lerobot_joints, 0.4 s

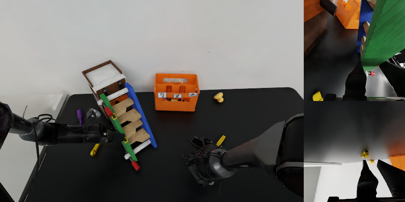R joints 55 118 -44 -72 53 -22, 292 -179 47, 57 -49 -66, 67 74 2, 30. L joints 15 118 -45 -81 63 112, 325 182 95, 22 -84 -49, -64 -50 58, 51. Camera 27 36 628, 65 3 -76, -1 -100 -4
{"right_j1.pos": 55.3, "right_j2.pos": 118.4, "right_j3.pos": -44.2, "right_j4.pos": -72.3, "right_j5.pos": 53.0, "right_j6.pos": -21.7, "right_grip.pos": 30, "left_j1.pos": 15.0, "left_j2.pos": 118.0, "left_j3.pos": -44.6, "left_j4.pos": -80.7, "left_j5.pos": 63.1, "left_j6.pos": 112.1, "left_grip.pos": 51}

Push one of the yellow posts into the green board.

{"right_j1.pos": 55.2, "right_j2.pos": 118.1, "right_j3.pos": -44.2, "right_j4.pos": -72.3, "right_j5.pos": 53.0, "right_j6.pos": -21.5, "right_grip.pos": 30, "left_j1.pos": 15.1, "left_j2.pos": 117.6, "left_j3.pos": -44.8, "left_j4.pos": -81.0, "left_j5.pos": 64.2, "left_j6.pos": 111.6, "left_grip.pos": 41}
